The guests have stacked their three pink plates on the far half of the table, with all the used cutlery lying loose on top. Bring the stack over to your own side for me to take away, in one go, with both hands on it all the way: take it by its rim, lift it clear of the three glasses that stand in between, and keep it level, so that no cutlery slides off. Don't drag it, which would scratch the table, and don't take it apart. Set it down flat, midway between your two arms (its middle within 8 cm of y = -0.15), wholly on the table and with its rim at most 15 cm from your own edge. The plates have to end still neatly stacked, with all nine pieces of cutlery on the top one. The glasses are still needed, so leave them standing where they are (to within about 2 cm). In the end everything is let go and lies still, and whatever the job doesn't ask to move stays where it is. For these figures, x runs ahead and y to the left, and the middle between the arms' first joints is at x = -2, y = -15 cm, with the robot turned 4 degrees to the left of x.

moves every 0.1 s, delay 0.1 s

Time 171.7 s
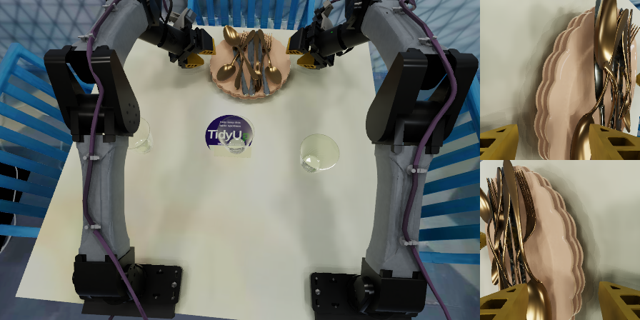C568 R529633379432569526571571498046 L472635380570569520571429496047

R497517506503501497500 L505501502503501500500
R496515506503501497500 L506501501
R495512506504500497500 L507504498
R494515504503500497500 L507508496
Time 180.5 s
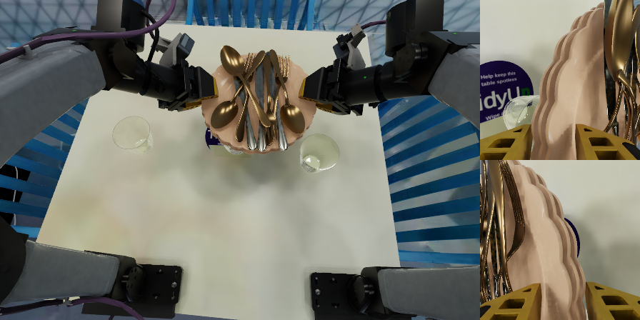C568 R526604324433568529572569502027 L480607326571566523569428492027

R493487467505496506490 L514477467510503496490
R493490466503497506490 L514478469509503497490
R493493463501497506490 L514480468508503497490
R493493460501497506490 L512482463506503497490
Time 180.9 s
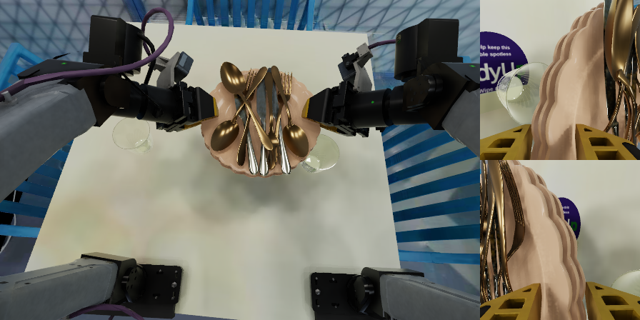C568 R526604314433568530572569503027 L481607315571566524569428491027

R493493457500497506490 L511484458505502497490
R493494455500497506490 L509487454503502497490
R493494466500497506490 L509487466503502497490
R493495465500497506490 L508488466503502498490
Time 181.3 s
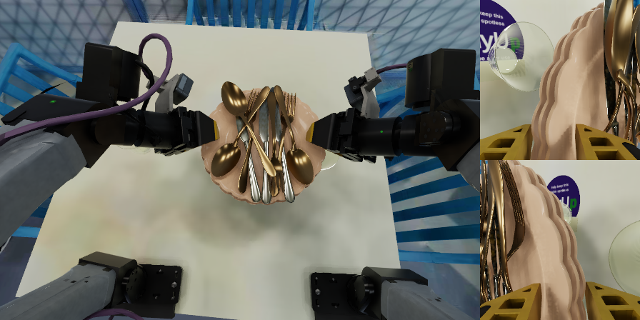C568 R527604301433568530572569503027 L481606303571566523569428491027

R494497462500497506490 L508489463503502498490
R493497461500497506490 L508490462503502498490
R493496457500497506490 L507489458504501497490
R494497457501497506490 L507489458504501497490
